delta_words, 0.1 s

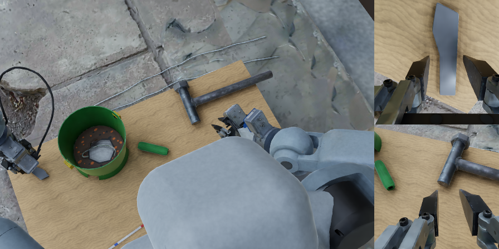R 83 1193 473, -50 71 50, 70 0 72, 26. L -459 1315 384, 8 100 -4, -58 1 -81, 39. Camera 1481, 0 93 37, 100 0 0

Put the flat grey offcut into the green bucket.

R right 0 close 1 L left 1 down 2 tipaway 0 close 39
